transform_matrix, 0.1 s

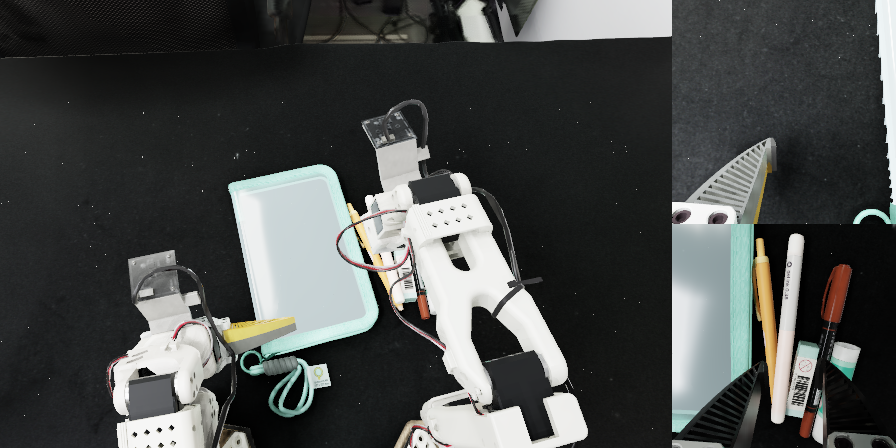R 210 -72 69, 25 5 -97, 32 -95 3, 25. L 124 127 26, 53 6 -84, 21 -97 6, 114. Camera -14 5 539, 44 -2 -90, 0 -100 2
right matrix: 0.914 0.321 0.249 0.210 0.318 -0.947 0.054 -0.072 0.253 0.030 -0.967 0.069; gripper: 0.025
left matrix: 0.818 0.214 0.533 0.124 0.215 -0.975 0.062 0.127 0.533 0.064 -0.844 0.026; gripper: 0.114

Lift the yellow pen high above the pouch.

right matrix: 0.912 0.369 0.181 0.229 0.367 -0.929 0.046 -0.054 0.185 0.024 -0.982 0.056; gripper: 0.020
